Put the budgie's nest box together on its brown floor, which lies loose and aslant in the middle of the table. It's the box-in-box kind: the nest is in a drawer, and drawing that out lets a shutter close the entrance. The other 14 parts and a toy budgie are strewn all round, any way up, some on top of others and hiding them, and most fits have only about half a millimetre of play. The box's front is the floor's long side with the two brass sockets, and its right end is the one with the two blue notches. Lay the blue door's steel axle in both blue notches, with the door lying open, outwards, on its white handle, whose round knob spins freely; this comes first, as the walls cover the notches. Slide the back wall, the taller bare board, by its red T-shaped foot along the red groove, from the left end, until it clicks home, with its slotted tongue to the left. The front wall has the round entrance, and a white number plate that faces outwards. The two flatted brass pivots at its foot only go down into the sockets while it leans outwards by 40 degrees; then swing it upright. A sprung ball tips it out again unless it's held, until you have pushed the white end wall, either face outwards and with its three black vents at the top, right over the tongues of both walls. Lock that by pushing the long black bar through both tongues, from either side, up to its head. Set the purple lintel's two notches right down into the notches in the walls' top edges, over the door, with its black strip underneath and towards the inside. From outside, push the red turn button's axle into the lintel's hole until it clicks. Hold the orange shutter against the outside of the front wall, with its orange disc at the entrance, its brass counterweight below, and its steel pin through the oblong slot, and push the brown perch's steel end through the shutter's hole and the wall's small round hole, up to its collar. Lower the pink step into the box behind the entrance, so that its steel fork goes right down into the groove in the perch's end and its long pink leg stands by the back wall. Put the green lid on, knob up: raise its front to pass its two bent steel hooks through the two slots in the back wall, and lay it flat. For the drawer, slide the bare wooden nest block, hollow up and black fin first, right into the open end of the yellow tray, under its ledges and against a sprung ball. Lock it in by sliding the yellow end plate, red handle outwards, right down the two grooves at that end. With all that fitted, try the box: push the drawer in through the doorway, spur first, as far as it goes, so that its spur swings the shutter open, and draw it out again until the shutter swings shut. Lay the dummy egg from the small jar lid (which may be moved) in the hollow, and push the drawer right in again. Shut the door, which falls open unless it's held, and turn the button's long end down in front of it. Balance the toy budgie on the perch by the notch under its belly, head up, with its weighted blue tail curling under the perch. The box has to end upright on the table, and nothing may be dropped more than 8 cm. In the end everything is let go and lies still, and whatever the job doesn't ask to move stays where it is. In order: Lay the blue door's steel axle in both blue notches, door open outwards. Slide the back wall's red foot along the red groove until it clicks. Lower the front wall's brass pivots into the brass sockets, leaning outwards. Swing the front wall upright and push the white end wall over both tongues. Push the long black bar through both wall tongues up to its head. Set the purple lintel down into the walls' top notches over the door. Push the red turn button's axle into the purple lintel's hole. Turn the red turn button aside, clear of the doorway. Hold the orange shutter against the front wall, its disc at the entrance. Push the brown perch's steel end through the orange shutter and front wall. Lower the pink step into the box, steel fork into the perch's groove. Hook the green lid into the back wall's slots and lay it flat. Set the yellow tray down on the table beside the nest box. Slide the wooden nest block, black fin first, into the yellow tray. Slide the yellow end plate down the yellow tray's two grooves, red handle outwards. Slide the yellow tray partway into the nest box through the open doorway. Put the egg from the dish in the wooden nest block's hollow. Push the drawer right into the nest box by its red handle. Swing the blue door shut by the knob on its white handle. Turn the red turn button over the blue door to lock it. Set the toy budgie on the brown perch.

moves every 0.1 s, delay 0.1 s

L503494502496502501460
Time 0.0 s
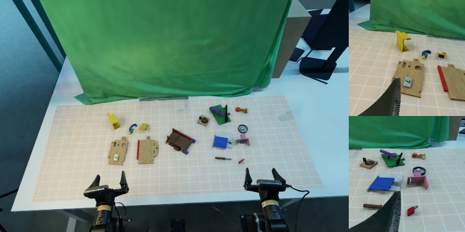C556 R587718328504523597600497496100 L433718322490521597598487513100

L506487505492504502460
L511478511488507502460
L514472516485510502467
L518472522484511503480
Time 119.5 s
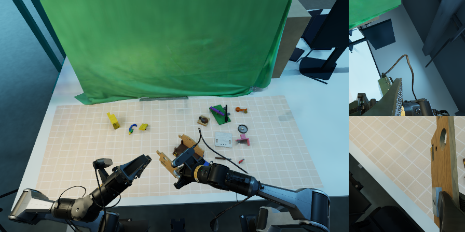C556 R502704320449578536568511573006 L479649312575475561502408460097

R504531508505502482495 L503467489519500503500
R505534510506502480495 L508470489521499508500
R507537512509502477495 L514478493521497514500
R508536514510503477495 L517486497520496518500
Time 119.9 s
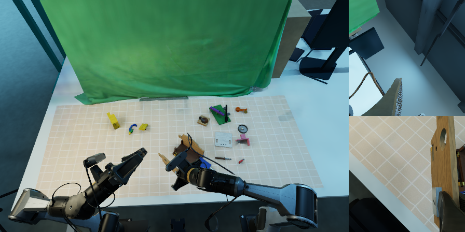C556 R503712323463583541569496573006 L478638310574466557504416445097

R508533515512502478495 L520500504514494521500
R506521511509502485495 L517505502509498515500
R505510506505502491495 L512506499504501508500
R505504502502502495495 L508503497501503503500
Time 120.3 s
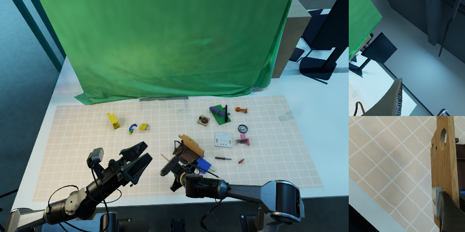C556 R504723328481583552566472570006 L481635311576472559526430433097

R504503500501502496495 L507501497
R503503499500502497495 L506501498
R504503499500502497495 L505501498
R503502500 L504501498
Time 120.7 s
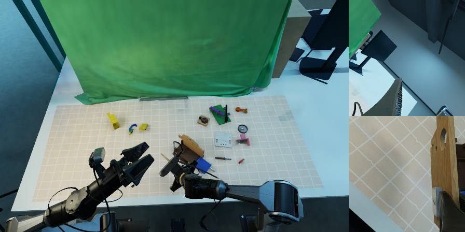C556 R504724328482583553566470569006 L482636311577473558526430433097

L502501499
hold
hold
hold
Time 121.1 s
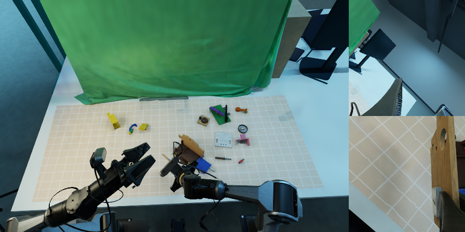C556 R505724328484583553566469569006 L483636310578473557525431433097

hold
R500504503503499497495 L503496501504499500500
R501509507506499494495 L506492502507498501500
R502515511509499490495 L512490503511499503500
R503518513511499488495 L516489504514499506500
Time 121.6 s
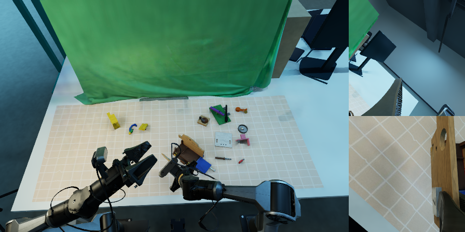C556 R505725329487582556564464568006 L485635311577471557527434430097

R504518512511499488495 L520497506515500511500
R504516510510499490495 L523505508514500515500
R504514509509499491495 L521517514510499519500
R504513509509499492495 L519525518506498521500
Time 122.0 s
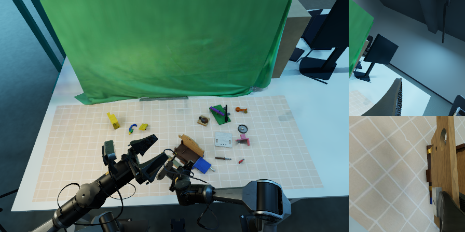C556 R504731333494575565558449564006 L491634314580473554536450421097

R504513509508499492495 L513532522502497522500
R505513508508499493495 L508535524499496522500
R505509506506499495495 L503525517499497515500
R505509505505499495495 L498525518497496514500
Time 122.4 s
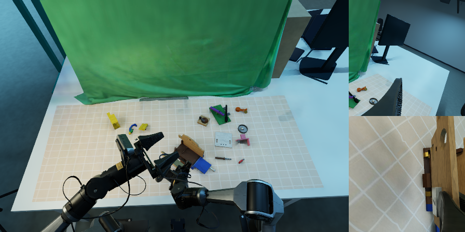C556 R504735336497569572553440560006 L496645321583493555549463421097

R505511506505498495495 L495527521496495515500
R505510505504499495495 L495522518496495512500
R508512506504499496495 L492525519495494513500
R509513507503500496495 L488527521494493513500
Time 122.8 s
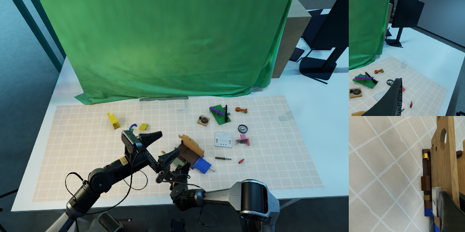C556 R504737337498566575550435558006 L495654327581510558558468425097

R509512506502500497495 L488522519495493511500
R506509504 L485524519494493512500
R506505502 L482526521493491512500
R506503502 L483521518494492510500
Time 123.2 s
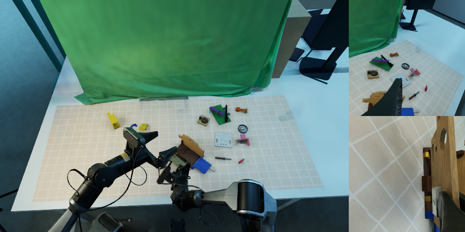C556 R505740338498564577548433557006 L491663333574526562567471432097

R506503502 L480523517493491511500
R505503502 L477524518493491511500
R505503502 L479519516494491509500
R504502501 L477520515493491510500
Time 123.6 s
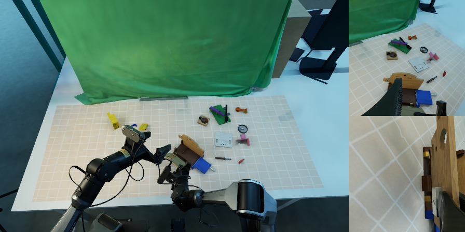C556 R505740339499564577547433557006 L485672338564542565576475440097

R503501500 L473521516493489511500
L475517514494490509500
L472518513493489509500
L469519513493488510500
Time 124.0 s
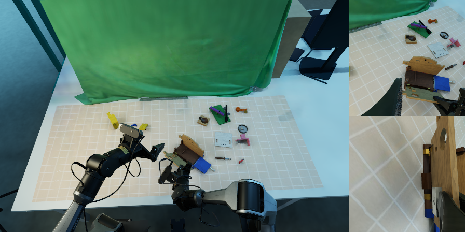C556 R506741339499564577547432557006 L477680342552555565584480450097

L473516511494490508500
L470515510494489508500
L467516509493488509500
L471512508494489508500
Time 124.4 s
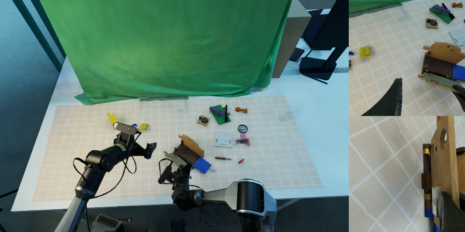C556 R506741339499564577547432557006 L468687345538567564591484462097

L468512507494488509500
L467512506494487508500
L470510505495488507500
L473508504496490507500
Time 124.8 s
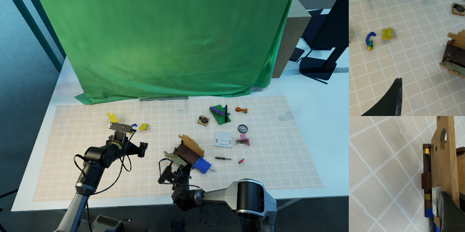C556 R506741339499564577547432557006 L458692346524576561596491474097

L476505503497491506500
L479504503497492505500
L482503502498493504500
L487501503500495502500
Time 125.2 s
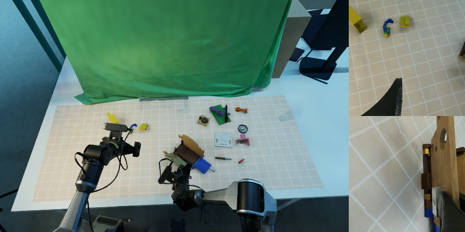C556 R506741339499564577547432556006 L451695346513581557598496483097

L489500502500495502500
L490500502500495502500
L490500502500495502500
L489500502500496502500
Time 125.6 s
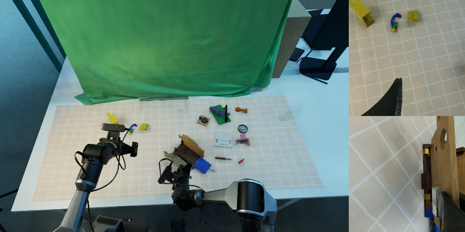C556 R506741339499564577547432556006 L447697345509583555599498487097

L489499502500496502500
L492498502501497502500
L495497503502498501500
L497497503
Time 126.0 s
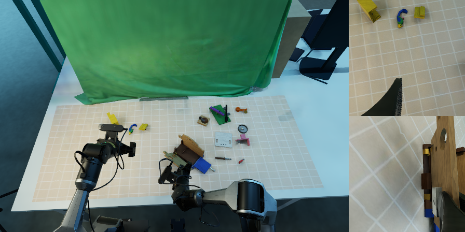C556 R506741339499564577547432556006 L445697345506584554599499490097

L498497503
L498497503
L498497503
L499497503
L499497502
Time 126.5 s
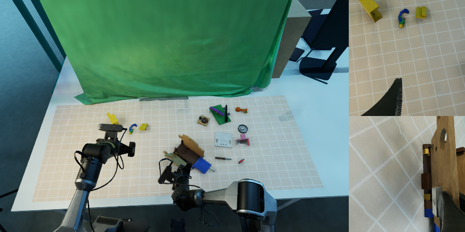C556 R506741339499564577547432556006 L444697345505584554600500491097

L500498502
hold
hold
hold
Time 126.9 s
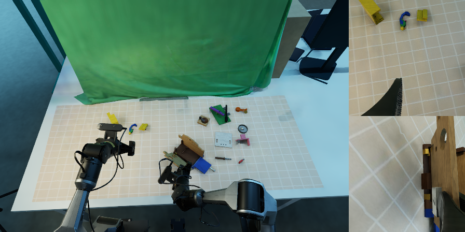C556 R506741339499564577547432556006 L444697346505583555600500491097

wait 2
R500502502
R501503504499499502495
R502505505
R502505504
R500503503
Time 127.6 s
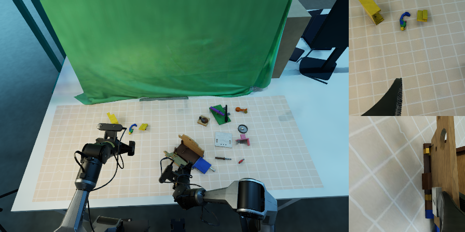C556 R507742340498565576548434557006 L444697346505583556600500491097

hold
hold
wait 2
R501502501
R501503501501500499495
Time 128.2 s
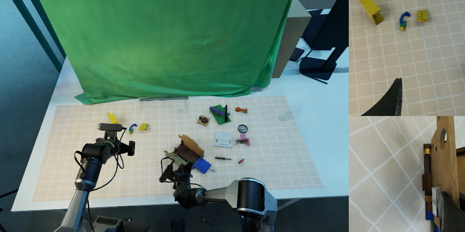C556 R507742340498565576548434557006 L444697346505583556600500491097

R502505502
R503506503
R503506502
R502505501
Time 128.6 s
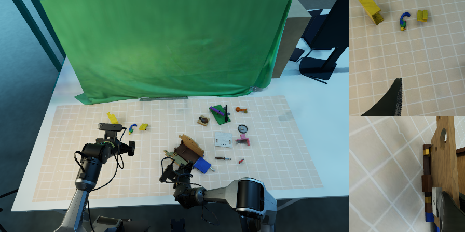C556 R507742341497564577548434557006 L444697346505583556600500491097

R503504501
R503504501
R503504500
R503503500
R503503500
R503503500
R503503500
R503502500
R503502500
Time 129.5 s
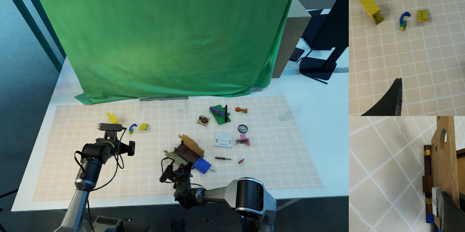C556 R507743341497564577547433557006 L444697346505583556600500491097

hold
R498497499
R497497499
R497497499
R499499500
R501501501
R502502501
R502502501
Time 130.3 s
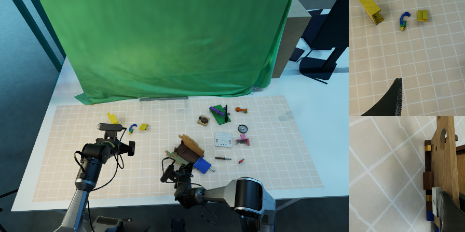C556 R508744341499564577547433557006 L444697346505583556600500491097

R501502501
R500501502
R500501502
R499501503
R499502503
R499502503
R498502504
R498501504
R498502505
R497501505
R497501504
R497501504
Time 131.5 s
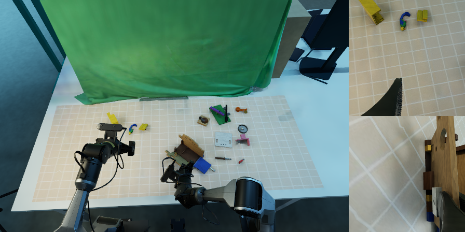C556 R508745342499564577548433557006 L444697346505583556600500491097

R498501503
R498501503
R498501503
R498501502
R498501502
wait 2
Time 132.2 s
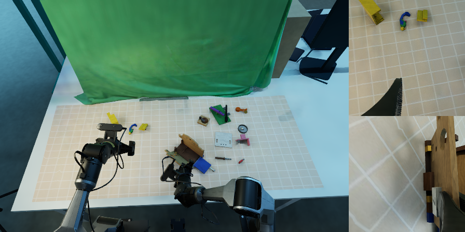C556 R508745343499564577548433556006 L444697346505583556600500491097

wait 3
R499501499500499500519
R499501499500499500519
R500500499500499500513
R501498498
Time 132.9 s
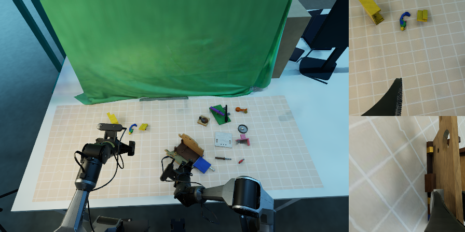C556 R507745343498564577547433557023 L444697346505583556600500491097

R502498498
R502498498
R502498498
R501499498
R501499499
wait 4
R500494493500500500540
